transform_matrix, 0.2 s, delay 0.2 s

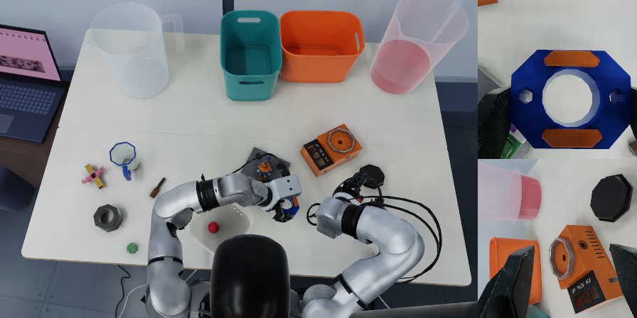R 305 -271 158, 70 -56 -43, -51 2 -86, 54. L 264 -97 103, 11 -60 -80, -96 -26 6, 72. Camera -16 21 990, 41 1 -91, 5 -100 1
right matrix: -0.492 -0.512 0.704 0.305 -0.826 0.019 -0.564 -0.271 0.275 -0.859 -0.432 0.158; gripper: 0.054
left matrix: 0.244 -0.963 0.113 0.264 -0.760 -0.262 -0.595 -0.097 0.603 0.059 -0.796 0.103; gripper: 0.072

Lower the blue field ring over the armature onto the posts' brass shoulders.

right matrix: -0.622 -0.494 0.607 0.297 -0.764 0.214 -0.609 -0.275 0.172 -0.843 -0.511 0.161; gripper: 0.055
left matrix: 0.106 -0.993 0.060 0.247 -0.756 -0.120 -0.643 -0.133 0.646 0.023 -0.763 0.073; gripper: 0.056
